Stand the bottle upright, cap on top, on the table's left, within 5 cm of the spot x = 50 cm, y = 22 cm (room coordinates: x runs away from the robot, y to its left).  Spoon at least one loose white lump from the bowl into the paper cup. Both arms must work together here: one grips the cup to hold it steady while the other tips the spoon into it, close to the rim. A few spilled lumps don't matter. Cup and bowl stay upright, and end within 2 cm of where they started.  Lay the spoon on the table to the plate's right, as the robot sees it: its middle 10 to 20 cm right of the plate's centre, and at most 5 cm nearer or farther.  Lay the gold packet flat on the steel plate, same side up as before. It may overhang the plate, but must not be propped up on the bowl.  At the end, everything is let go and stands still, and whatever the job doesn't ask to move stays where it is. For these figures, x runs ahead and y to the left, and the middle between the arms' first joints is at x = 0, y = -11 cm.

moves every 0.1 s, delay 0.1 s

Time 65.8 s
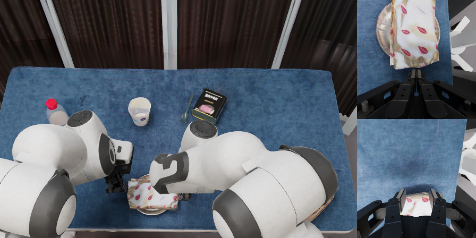C559 R503822376485598488498487401040e540673315 L456821378524595479493480402001e431673317

R511453502 L486455501503499503499
R512472502 L486473500502498503499
R512489501 L486490499501498504499
R513499500 L486501497499498504499
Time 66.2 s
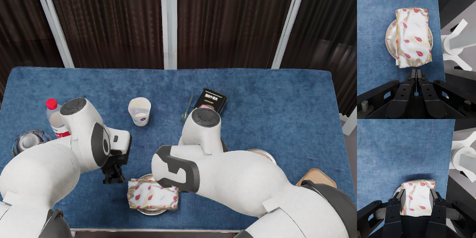C559 R502807377484598490498490401040e546672300 L457806379525595482491484402001e431672300

R512502500 L486505496499498504499
R511502501 L487505497499498504499
R511501502 L487504498499498504499
R510500503 L487504499499498504499
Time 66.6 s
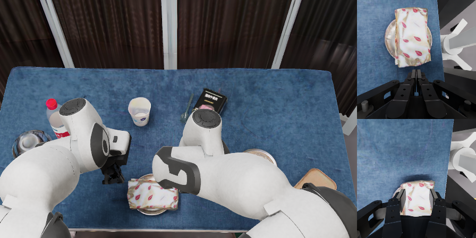C559 R503808376484598489498489401040e546672299 L456807379525595481491483402001e431672299

R510500503 L487503499499498504499
R510500503 L487503499499498504499
R510500503 L487503499499498504499
R510500503 L488503499499498503499
R509500503 L488503499499498503499
R506500501 L490503499499498503499
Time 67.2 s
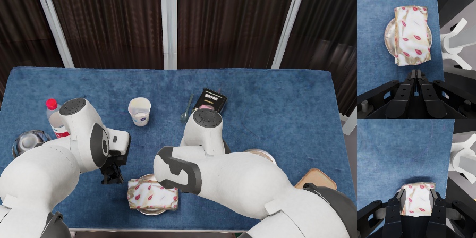C559 R504808377485598490499489401040e546672299 L455807379524595481492483402001e431672299

R503500500 L491503499500498503499
L492503499
L493503499
L493502499
